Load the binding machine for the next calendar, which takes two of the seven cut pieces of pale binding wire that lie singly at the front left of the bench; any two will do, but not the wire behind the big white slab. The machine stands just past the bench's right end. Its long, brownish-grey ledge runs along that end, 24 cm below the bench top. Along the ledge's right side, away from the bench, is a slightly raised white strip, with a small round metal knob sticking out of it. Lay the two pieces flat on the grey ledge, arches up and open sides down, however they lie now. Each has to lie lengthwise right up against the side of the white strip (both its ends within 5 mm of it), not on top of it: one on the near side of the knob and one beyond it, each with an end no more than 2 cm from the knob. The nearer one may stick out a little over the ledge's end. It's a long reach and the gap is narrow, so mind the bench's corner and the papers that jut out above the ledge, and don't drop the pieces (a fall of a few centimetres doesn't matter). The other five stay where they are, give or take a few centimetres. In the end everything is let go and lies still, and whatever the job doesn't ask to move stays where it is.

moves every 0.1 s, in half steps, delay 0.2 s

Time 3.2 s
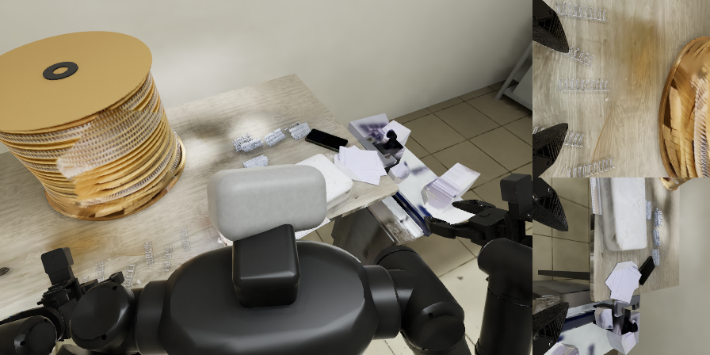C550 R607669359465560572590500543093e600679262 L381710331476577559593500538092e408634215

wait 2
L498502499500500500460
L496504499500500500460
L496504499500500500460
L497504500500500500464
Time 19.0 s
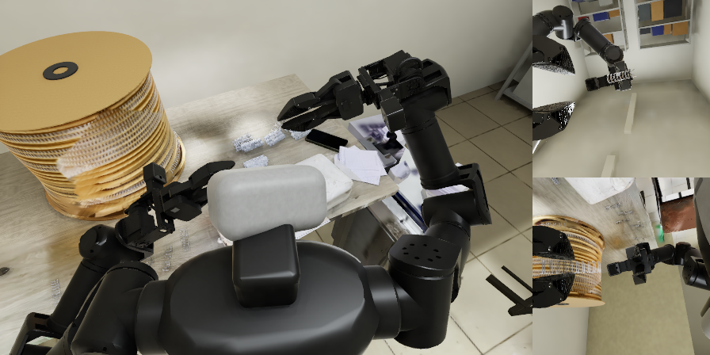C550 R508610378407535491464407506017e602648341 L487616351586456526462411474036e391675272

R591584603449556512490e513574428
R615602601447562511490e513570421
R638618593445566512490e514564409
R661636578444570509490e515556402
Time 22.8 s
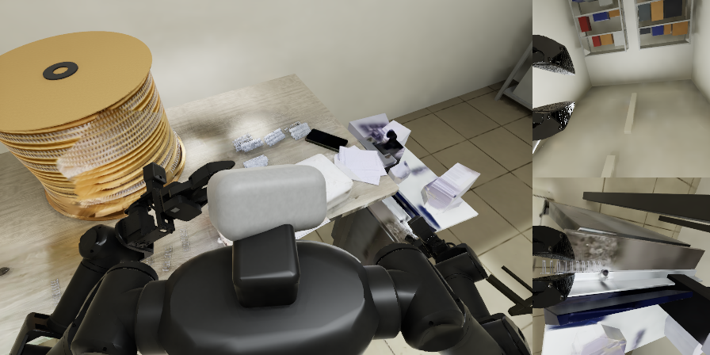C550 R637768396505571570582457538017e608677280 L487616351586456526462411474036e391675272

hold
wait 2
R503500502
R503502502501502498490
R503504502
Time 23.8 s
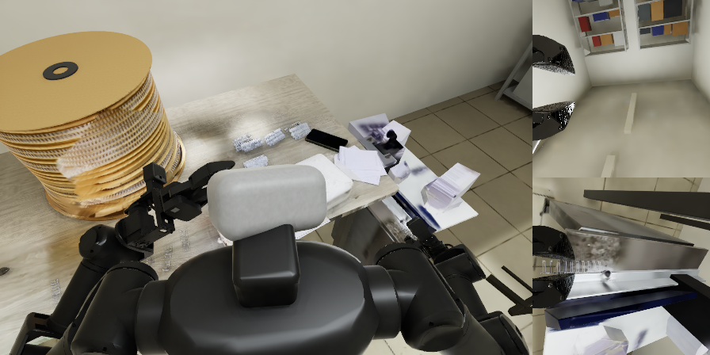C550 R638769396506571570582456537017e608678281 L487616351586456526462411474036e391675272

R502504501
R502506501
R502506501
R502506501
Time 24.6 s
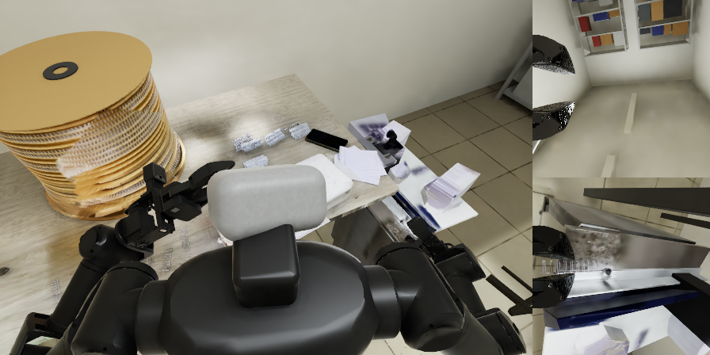C550 R639770398506571570582456537017e607678283 L487616351586456526462411474036e391675272

R498508499
R498506499
R501504498
R501506498
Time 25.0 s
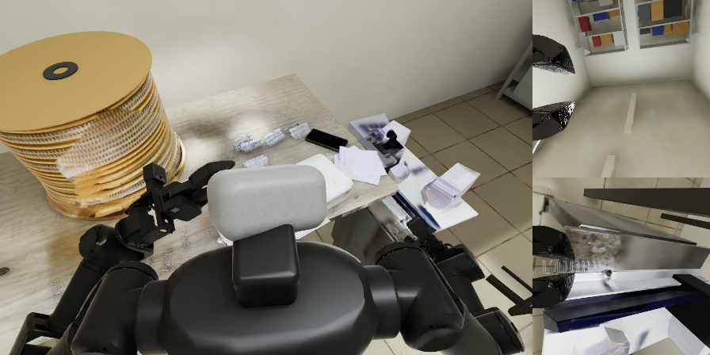C550 R639772398506571570582456538017e607678284 L487616351586456526462411474036e391675272

R500506500
R498508499
R498504499
R500506497
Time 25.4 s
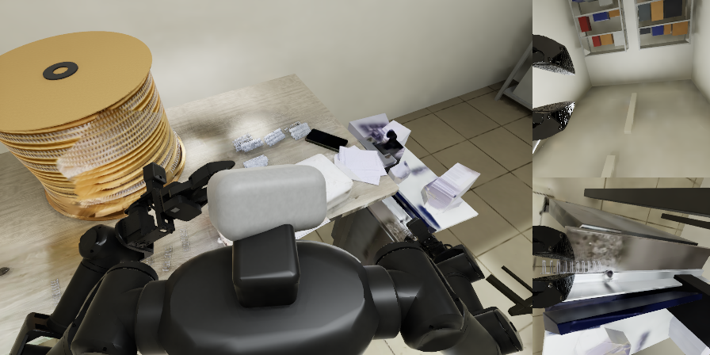C550 R639772398506571570582456538017e607679285 L487616351586456526462411474036e391675272

R501506498
R501508498
R498506499
R498506499
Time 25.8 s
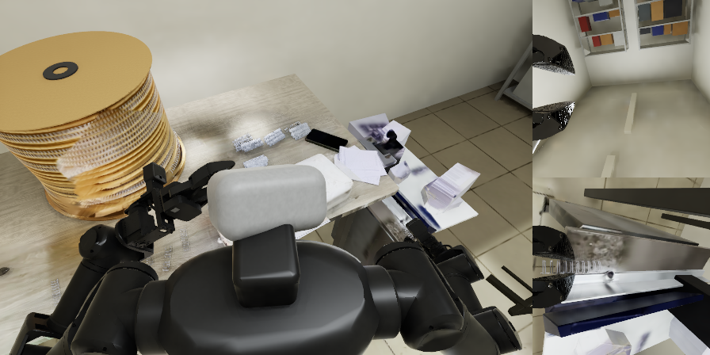C550 R639773398506571570582456538017e606679285 L487616351586456526462411474036e391675272

R498508496
R500500500
hold
hold
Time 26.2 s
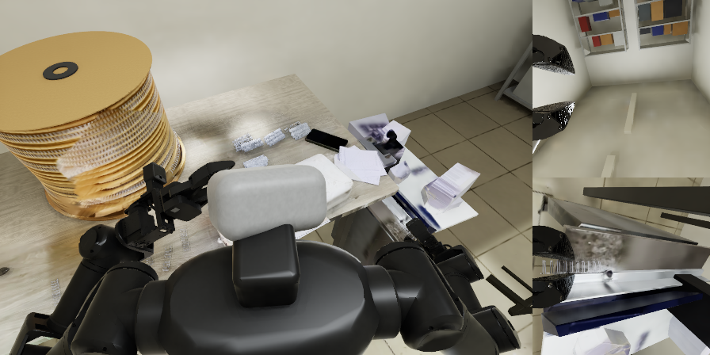C550 R639773398506571571582456537017e606679286 L487616351586456526462411474036e391675272

hold
R500498500
R500496500
R501498498503500500514
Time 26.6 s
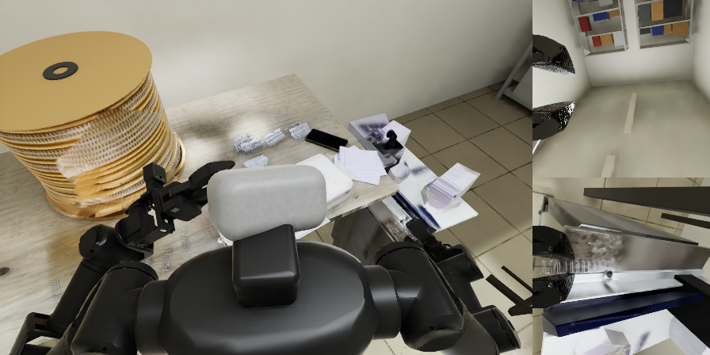C550 R639773398506571570582456538017e606679286 L487616351586456526462411474036e391675272

R501500498502500501506
R502502497
hold
hold
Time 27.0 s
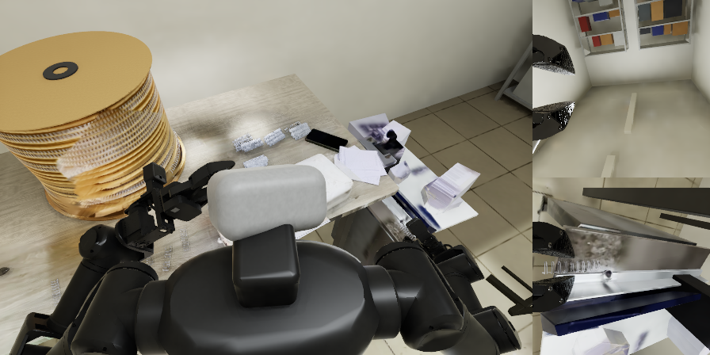C550 R639773398505570571581456538023e606679285 L487616351586456526462411474036e391675272

hold
R505500504
R511500505
R512500507
R511500505
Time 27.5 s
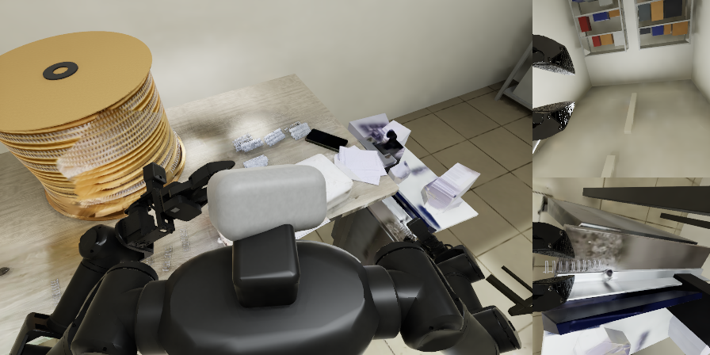C550 R640773398506570571582456537023e606679286 L487616351586456526462411474036e391675272

R504494501
R498490496
R494474488
R492462484
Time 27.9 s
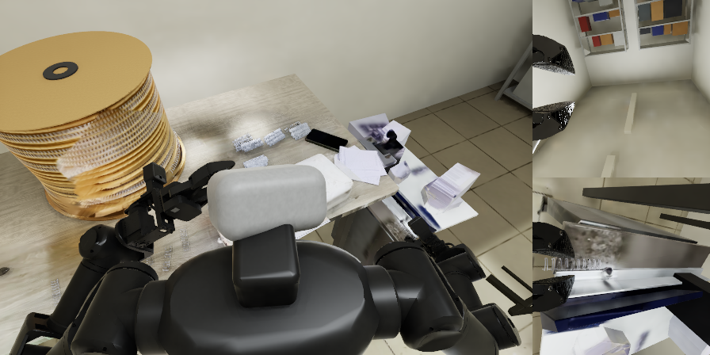C550 R640772399505571571582457538023e607678286 L487616351586456526462411474036e391675272

R501438458501500498514
R508420434501500498514
R519416417500498497510
R522418412
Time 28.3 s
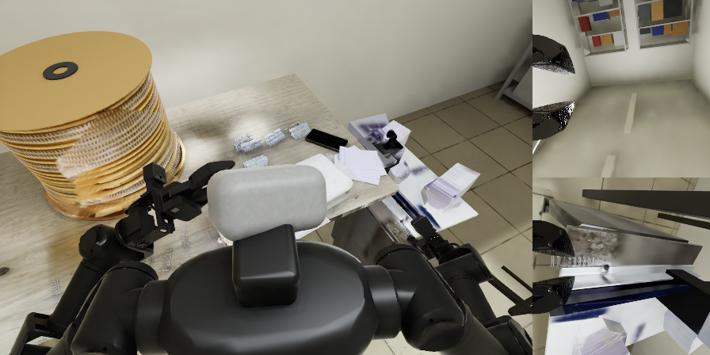C550 R640762393506570571582456537029e610674276 L487616351586456526462411474036e391675272

R517452443
R508486479
R498502496
hold
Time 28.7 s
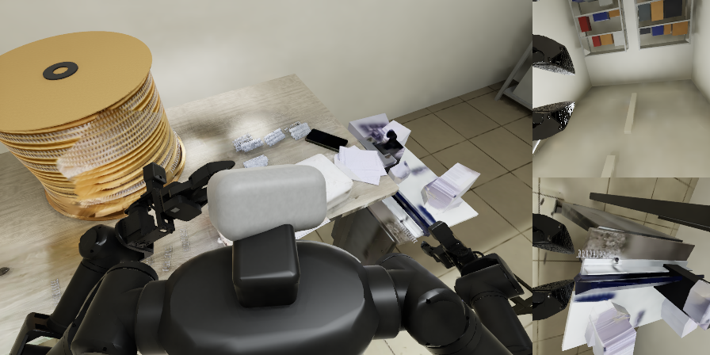C550 R643749381506570571581455537036e613666261 L487616351586456526462411474036e391675272

hold
L503508500500498503500e504502495
L508526499501496513500e505502489
L516550499502492524500e507504480
L518576499501488536500e510504473
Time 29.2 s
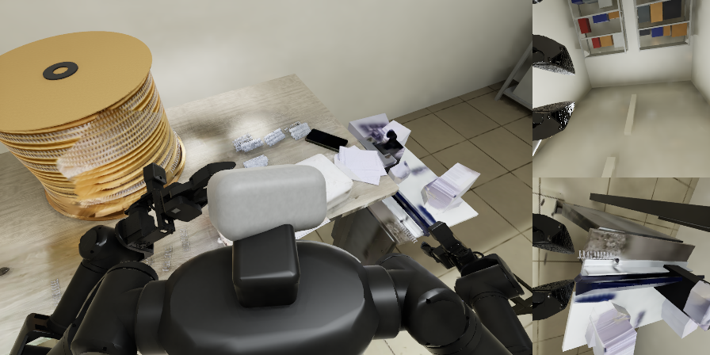C550 R643749381506570571581455537036e613666261 L487618351587458527465410474036e391675271

L513600502500484544500e513502462
L501620508500480554500e515502456
L484640515498474563500e515500452
L459652519496470569500e518496444
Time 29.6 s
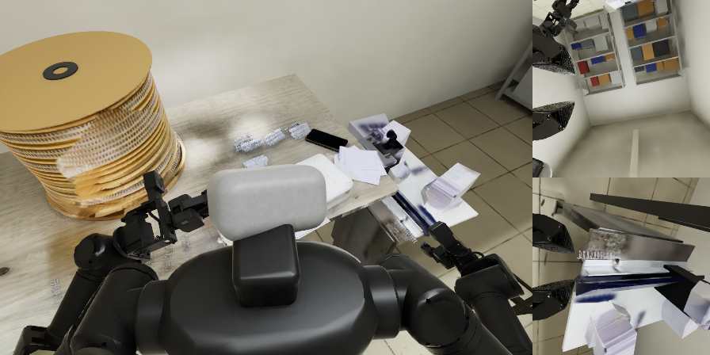C550 R643750381506570571581455538036e613666261 L490636352592485536495404472036e393676265

L430660518494466572500e519492440
L397658516492462576500e520488438
L368648508488460578500e520484438
L345628498486460577500e520482443
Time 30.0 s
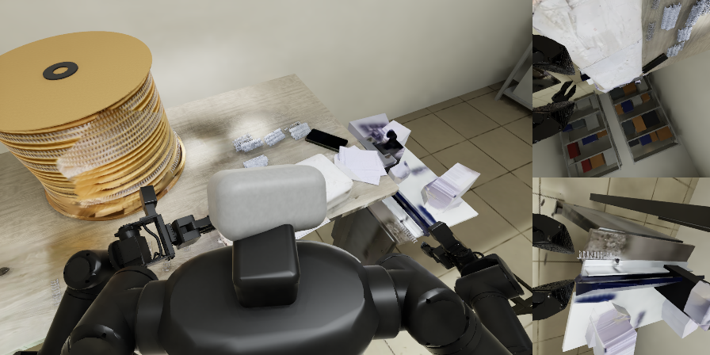C550 R643750380506570571581455538036e613666261 L479670357576533556550416481036e397675254

L330604485487460575500e520480443
L325578471488460571500e521476444
L332554459488462563500e521476448
L348530454487468555500e517478456
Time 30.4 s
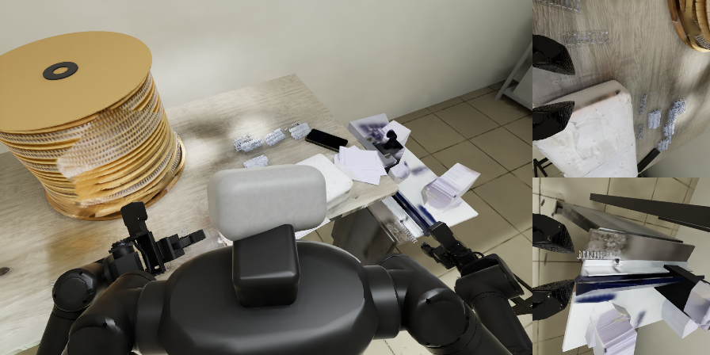C550 R643750380506570571581455538036e613666261 L445696356527570566590457509036e400671243

L373514454489474546500e512480467
L407502464494480535500e510484475
L448500477496488519500e507490483
L483500490498496506500e502496494
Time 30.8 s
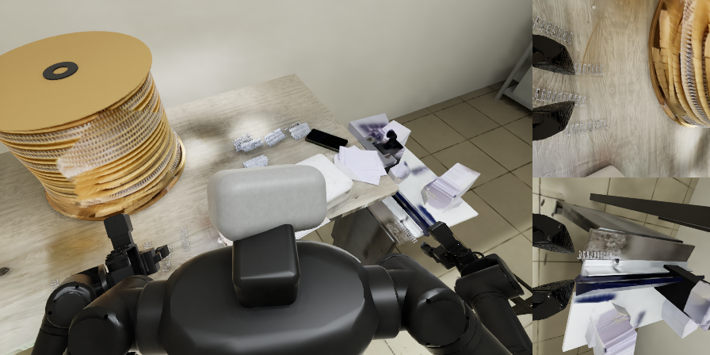C550 R643750380506570571581455538036e613666261 L416702347484577562595494531036e403667235

L495500496
hold
hold
hold
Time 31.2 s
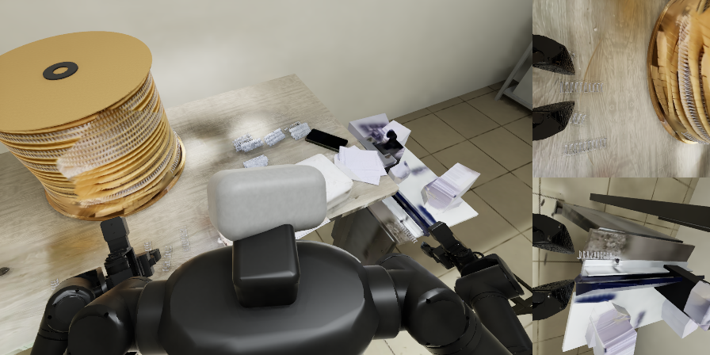C550 R643750380506570571581455538036e613666261 L412702345478577560594500535036e404666233

hold
L500510503
L498520506
L500528507
L498530506
L499526504
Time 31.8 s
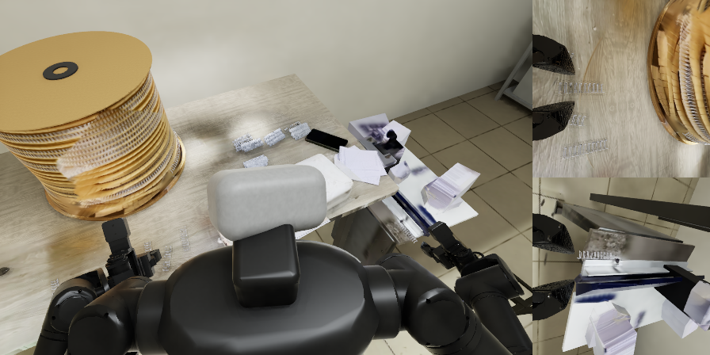C550 R643750380506570571581455538036e613666261 L411704346477576561594500535036e405667233

L500524503
L499526504e524520505
L502526504e525520503
L503522502
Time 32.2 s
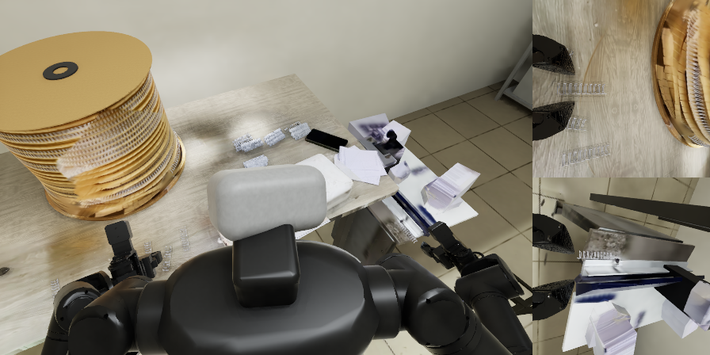C550 R643750380506570571581455538036e613666261 L410709347477576561594500535036e408669233

L503518500
L503518500
L501514498498498499473
L504508498498498499473
